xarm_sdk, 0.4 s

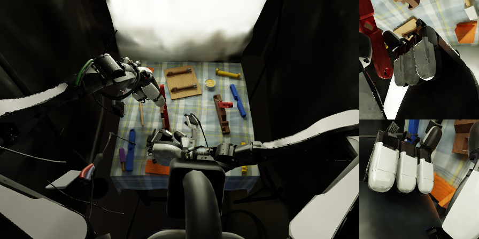R 333 71 45, 48 10 -87, 20 -98 0, 38, tips 45 104 68, 46 40 74, 24 75 6, 38 73 -9, 50 73 -26. L 428 94 115, -11 -91 -40, 81 16 -57, 18, tips 39 -94 70, 39 -49 73, 23 -73 11, 38 -73 -4, 48 -73 -18. Camera -12 25 755, 50 1 -86, 3 -100 1
right.set_servo_cartesian([332.5, 71.4, 44.6, 179.9, -29.2, 11.6])
right.set_gripper_position(335)
right.move_thumb(44.5, 104.1, 68.0)
right.move_index(45.9, 39.9, 74.2)
right.move_middle(23.9, 75.5, 5.6)
right.move_ring(38.2, 72.9, -8.8)
right.move_little(49.6, 72.7, -26.0)
left.set_servo_cartesian([428.2, 94.1, 115.2, -125.2, 45.6, 146.4])
left.set_gripper_position(164)
left.move_thumb(38.7, -93.8, 70.4)
left.move_index(38.9, -48.6, 72.8)
left.move_middle(23.0, -72.7, 11.3)
left.move_ring(38.2, -72.6, -3.5)
left.move_little(47.6, -73.1, -18.3)

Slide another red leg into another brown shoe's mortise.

right.set_servo_cartesian([345.8, 72.0, 27.2, 179.9, -30.1, 11.0])
right.set_gripper_position(391)
right.move_thumb(44.5, 104.0, 68.0)
right.move_index(46.0, 40.5, 74.1)
left.set_servo_cartesian([428.3, 94.1, 115.3, -125.2, 45.7, 146.4])
left.set_gripper_position(0)
left.move_thumb(38.7, -93.9, 70.4)
left.move_index(38.9, -48.6, 72.9)
